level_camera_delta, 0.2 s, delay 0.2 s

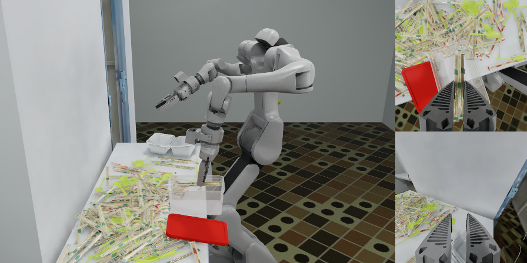R -193 598 2006, -78 47 -41, -47 0 88, 44. L 15 735 1442, -18 98 6, 31 0 95, 27. Camera 860, 0 34 94, 100 0 0

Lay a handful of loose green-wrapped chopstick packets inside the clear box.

R500500500500500500501 L501563501500500500493
